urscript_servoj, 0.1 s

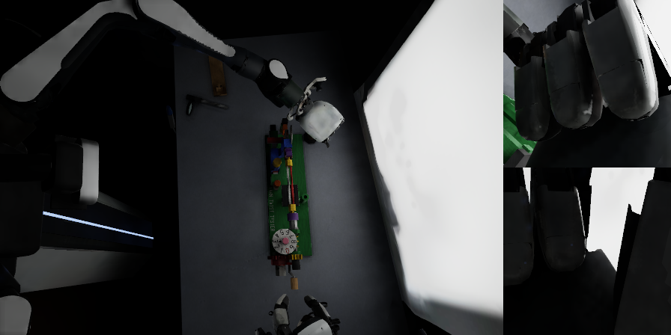R joints -51 -45 59 26 36 -35, 451 -238 139, 8 86 -51, -100 10 0, 34, tips 33 102 70, 35 42 75, 22 72 5, 35 72 -11, 51 70 -24. L joints 29 -77 99 70 -20 25, 593 218 76, -9 -7 -99, 67 -74 -1, 14, tips 37 -91 70, 37 -50 71, 19 -71 12, 34 -70 -2, 41 -78 -26. Camera 358 -130 866, 3 29 -96, 99 -11 0
servoj([-0.8939, -0.7785, 1.0246, 0.4490, 0.6261, -0.6067]) # right
rq_move(165) # right
set_thumb([0.033, 0.102, 0.070]) # right
set_index([0.035, 0.042, 0.075]) # right
set_middle([0.022, 0.072, 0.005]) # right
set_ring([0.035, 0.072, -0.011]) # right
set_little([0.051, 0.070, -0.024]) # right
servoj([0.5016, -1.3356, 1.7322, 1.2212, -0.3439, 0.4300]) # left
rq_move(217) # left
set_thumb([0.037, -0.091, 0.070]) # left
set_index([0.037, -0.050, 0.071]) # left
set_middle([0.019, -0.071, 0.012]) # left
set_ring([0.034, -0.070, -0.002]) # left
set_little([0.041, -0.078, -0.026]) # left

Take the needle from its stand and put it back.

servoj([-0.7890, -0.7721, 1.0210, 0.4294, 0.5195, -0.7230]) # right
rq_move(51) # right
set_thumb([0.032, 0.106, 0.070]) # right
set_index([0.035, 0.038, 0.076]) # right
servoj([0.4697, -1.3158, 1.7146, 1.3242, -0.3356, 0.3346]) # left
rq_move(255) # left
